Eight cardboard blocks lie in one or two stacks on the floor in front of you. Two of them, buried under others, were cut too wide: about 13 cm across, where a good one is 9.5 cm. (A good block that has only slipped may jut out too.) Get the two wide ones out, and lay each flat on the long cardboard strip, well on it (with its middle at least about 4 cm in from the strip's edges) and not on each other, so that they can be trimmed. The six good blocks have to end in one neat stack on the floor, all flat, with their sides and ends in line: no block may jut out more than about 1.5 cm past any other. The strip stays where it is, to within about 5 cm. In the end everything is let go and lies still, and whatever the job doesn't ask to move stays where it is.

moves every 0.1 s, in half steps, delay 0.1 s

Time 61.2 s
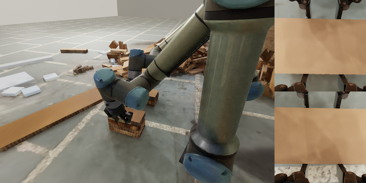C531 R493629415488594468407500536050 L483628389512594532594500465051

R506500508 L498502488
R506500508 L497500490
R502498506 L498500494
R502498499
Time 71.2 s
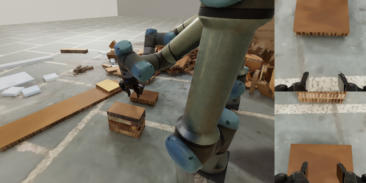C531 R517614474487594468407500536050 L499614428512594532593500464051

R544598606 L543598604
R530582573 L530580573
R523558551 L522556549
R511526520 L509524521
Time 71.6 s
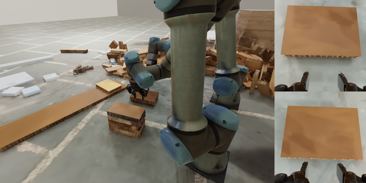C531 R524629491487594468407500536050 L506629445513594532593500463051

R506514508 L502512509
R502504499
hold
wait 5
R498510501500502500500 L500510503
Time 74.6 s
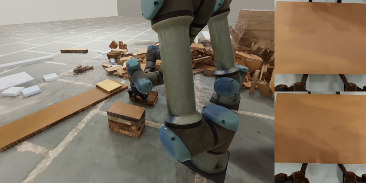C531 R520640488487594469408501539050 L506640454513594530592500461051

R394432490498508501500 L390428506503510500500
R380448488500510503500 L374446506503512500500
R365476488501510502500 L359472506503514500500
R363490486498512501500 L359488506502512499500
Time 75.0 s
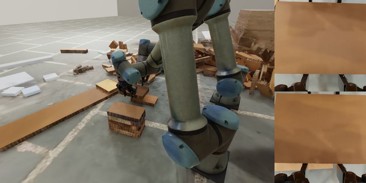C531 R502630487485594470410500544050 L486630454514594530590500456051

R362500485497512500500 L359498506502512499500
R362498485498512501500 L359498506502512499500
R362498485498512501500 L359498506502514499500
R362500485498512501500 L359498506502514499500
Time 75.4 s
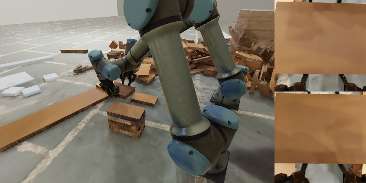C531 R475629486483594471414500552050 L456629454517594529586500449051

R362500485498512501500 L360500507502514499500
R362500485498512501500 L360500507502512499500
R362498485500510500500 L360500507500512497500
R361498483500510500500 L360500507500512497500
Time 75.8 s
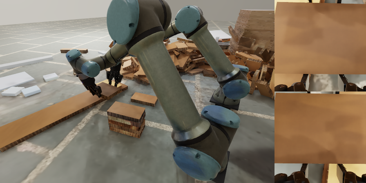C531 R454630484481594472418500558050 L433629454519594528582500443051

R362502485500510500500 L363504508502514499500
R364506484498512501500 L364508509502514499500
R382526484498510501500 L384528509502512499500
R398544484498508501500 L402548509500510497500
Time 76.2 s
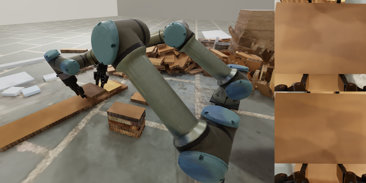C531 R430631483479594474423500563050 L407630455521594526578500437051

R433550487 L441552506500506497500
R450538489498504501500 L461542508
R478518489 L489522506
R487506490 L498510507
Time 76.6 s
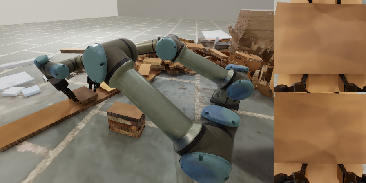C531 R418639482478594474425501566050 L394638455522594525576500435051

R495496491 L508502507
R494492492 L509500508
R494492492 L509500508
R495494494 L509500508
R495494494 L509500508
R495494491 L509500508
R495498491 L509504508
R494502492 L509508508
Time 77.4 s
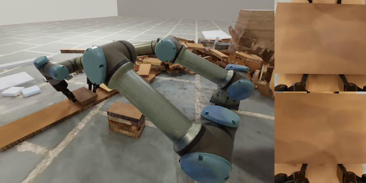C531 R418639482478594474425501566050 L394638454522594525576500435051

R495508494 L506514508
R497514493 L508520507
R498512494 L507518505
R499508496 L505512503
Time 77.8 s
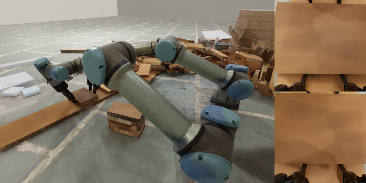C531 R418641482478594474425501566050 L394640454522594525576500435051

R504502502 L500506497
R509500508 L494502492
R508496509 L495500494
R502492509 L496502495
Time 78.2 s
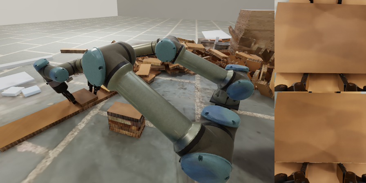C531 R420643483478594474425501566050 L393641453523594525576500434051

R498492504
R498494504
R498494504
R498494501
R500496500
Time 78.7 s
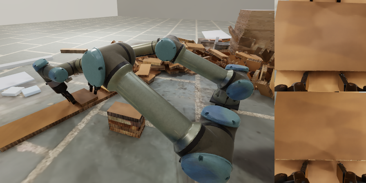C531 R419642483478594474425501566050 L393641453523594525576500434051

hold
hold
hold
R507488505 L500488497
R513474510 L498476491
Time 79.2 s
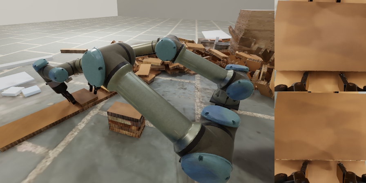C531 R419642483478594474425501566050 L393641453523594525576499434051

R542448520500496500500 L516446482
R567430526 L531422475501496502500
R601438524500492500500 L578428479501492502500
R615456518501490502500 L608450488501488502500
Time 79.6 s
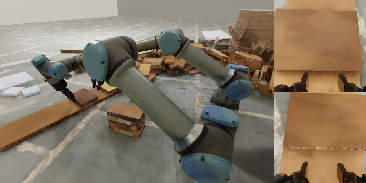C531 R428633486478594473424501565050 L397633450523594526576499435051

R631484513501486502500 L643476496500488500500
R632490512501486502500 L650484498501488502500
R637498511500488500500 L655492499501488502500
R636498509500488500500 L654492497501486502500
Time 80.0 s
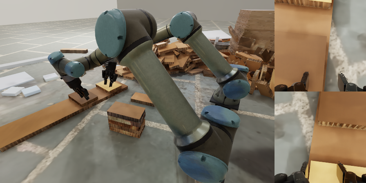C531 R451629489480594472419500559050 L422630449521594527581499441051

R638500510500488500500 L654492497500486500500
R636498509500486500500 L654492497500486500500
R636498509500486500500 L654492497500488500500
R636498509500486500500 L654494497500488503500
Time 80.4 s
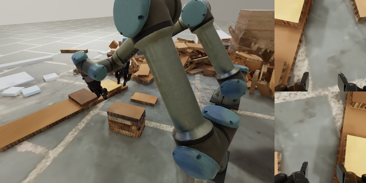C531 R475629490482594471415500552050 L450629448518594529586499448051

R637500508500488500500 L655494499500488503500
R637500508500488500500 L655494499501486502500
R636502509500488500500 L655496499500486500500
R636504509500486500500 L652500498500486500500
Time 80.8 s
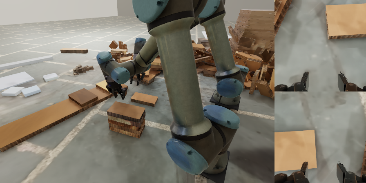C531 R500629492485594469411500545050 L478629447516594530589500455051

R622524508500488500500 L638520500500490500500
R605544506500490500500 L620540499501490502500
R571552505500494500500 L581548499501494502500
R548544502502494499500 L554542500
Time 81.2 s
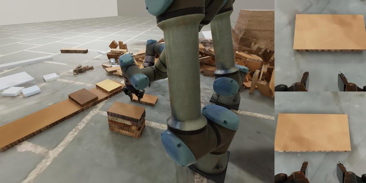C531 R523635493487594468408500538050 L504635447513594532593500462051

R521524501 L521522501
R510514500 L510508500
hold
hold
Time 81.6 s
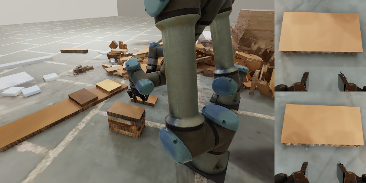C531 R525638493488594468407500537050 L507637447513594532593500462051

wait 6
R496510488500502500500 L504512517
R490522475 L508522532
R486540463498504501500 L512540547
R486548463 L512548547500502500500
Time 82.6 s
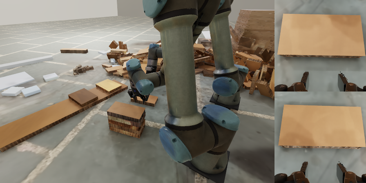C531 R524641490487594468407500538050 L508641451513594532593500462051

R487548467 L512548537
R490542472 L510542528
R492526478 L508526519
R495514481 L505514519
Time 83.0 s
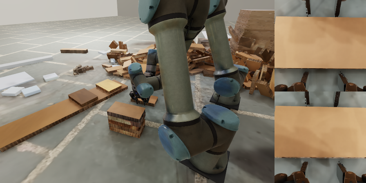C531 R522649485487594468408500539050 L510648456513594532592500462051

R494502487 L504502515
R497500490 L503500510
R498500494 L502500506
R498500494 L501500504
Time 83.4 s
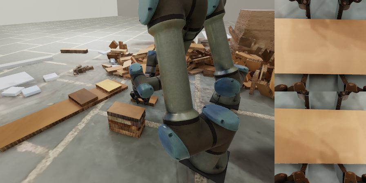C531 R521649484487594468408500539050 L510648458513594531592500462051

R499500496 L501500504
R499500496 L501500504
R499500496 L501500504
R499500496 L501500504
R499500496 L501500504
R499500496 L501500504
R496490485 L499490496
R490480475 L494480487
R480450449 L484452461
R472430430 L478430443
R463404409 L469404420
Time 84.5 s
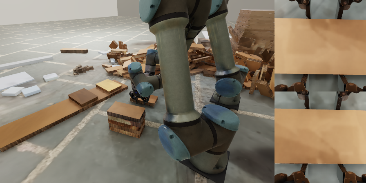C531 R518642478487594468408500539050 L508642452513594531592500462051

R460396402 L466396412
R456388394500498500500 L463388406
R456390394 L463390406502498499500
R454398385 L460398399
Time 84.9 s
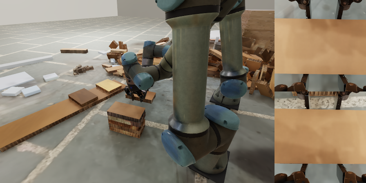C531 R512627463488594468408501538050 L502626437513594531592500462051

R453406381500498503500 L459406394
R449426372 L454426385
R447442370 L453442381503498500500
R448470368498496501500 L453470381
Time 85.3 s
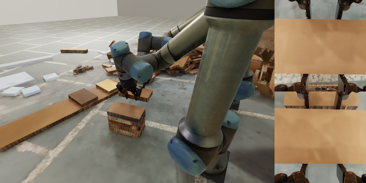C531 R503610439488594469407500537050 L493610413512594531593500463051

R449486372 L453484384
R456500387 L460500402
R462504405 L467502417
R476512435 L480510449
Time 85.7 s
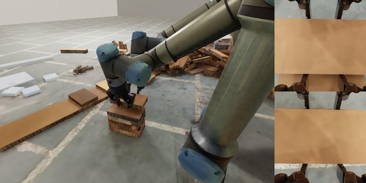C531 R496609422488594469407500536050 L486609395512594531593500464051

R484518454 L487518467
R491512476 L495514491
R495504484 L499506498
R497498493 L502498506
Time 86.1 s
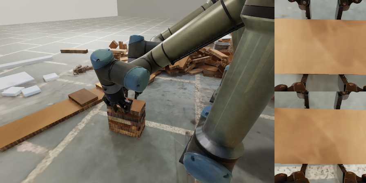C531 R493612415488594469407500536050 L483611389512594531593500464051

R498498491 L502498506
R498496491 L502498506
R498496491 L502498506
R498496491 L502498506
R498496491 L502498506
R498504491 L502506506
R498512491 L502514506
R499518493 L502522506
R499520493 L503522503
R501514494 L503516503
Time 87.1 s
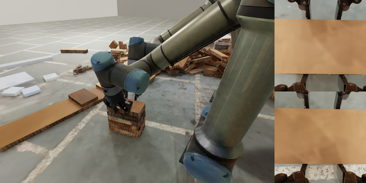C531 R493614415488594469407500536050 L483614389512594531593500464051

R499508496 L501508502
R503502503 L499502496
R505500509 L496502488
R505500509 L497502490
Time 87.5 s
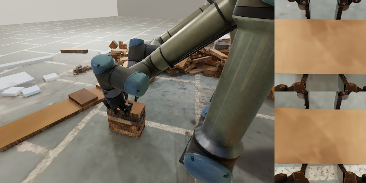C531 R493616416488594468407500536050 L483615388512594532593500464051

R504498505 L496500495
hold
hold
hold
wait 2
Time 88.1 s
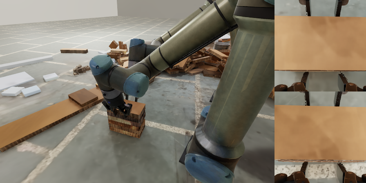C531 R494616416488594468407500536050 L483615387512594532593500464051

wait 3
R503486510 L497486490
R508472519 L493474482
R514434537 L487434464
R516406546 L482406455
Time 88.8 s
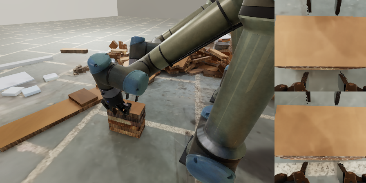C531 R495613418488594468407500536050 L482612385513594532593500464051

R518382555 L479382445
R518382555 L479384445
R515410544 L482412455
R512440534 L485440466
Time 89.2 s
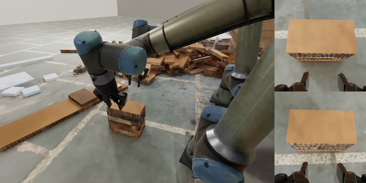C531 R499591429488594468407500536050 L478591375512594532593500464051

R507476518 L493476482
R502488509 L498488491
hold
hold
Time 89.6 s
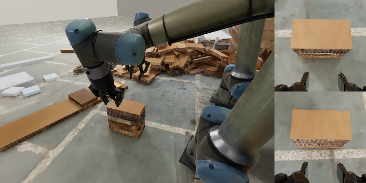C531 R499589431488594468407500536050 L477588373512594532593500464051

hold
hold
hold
hold
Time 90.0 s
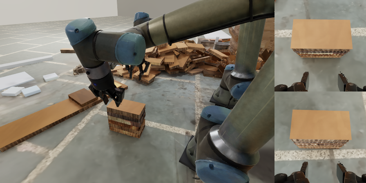C531 R499588431488594468407500536050 L477588373512594532593500464051

hold
hold
hold
hold
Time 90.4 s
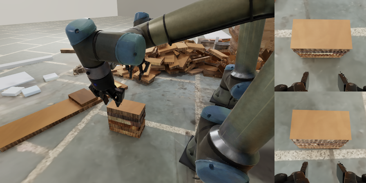C531 R499588431488594468407500536050 L477588373512594532593500464051

hold
hold
hold
hold
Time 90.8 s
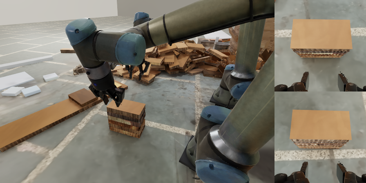C531 R499588431488594468407500536050 L477588373512594532593500464051

done
